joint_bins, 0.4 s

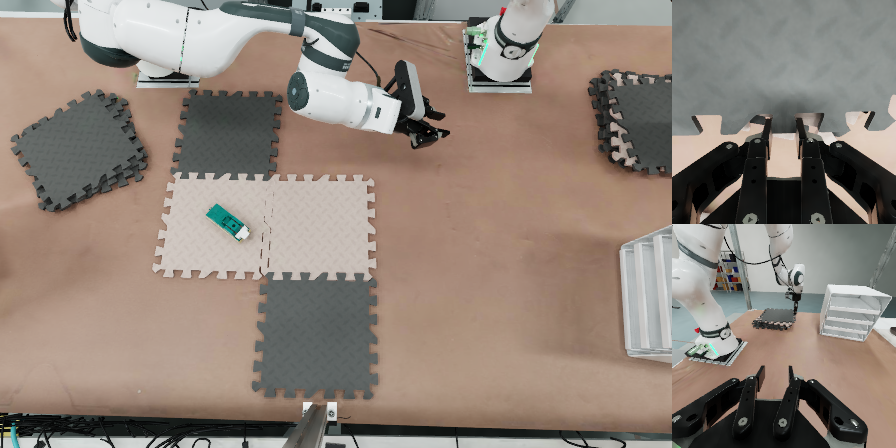R joints 15 60 61 -91 -1 173 -61, 369 263 260, -12 87 -48, 99 14 0, 42. L joints 26 34 28 -112 -23 140 -116, 368 1013 65, -1 0 -100, -8 100 0, 26. Camera 872 45 1041, -32 -2 -95, -2 100 -1

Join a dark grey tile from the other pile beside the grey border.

126 128 128 127 128 128 128 123 128 128 128 128 127 128 128 0
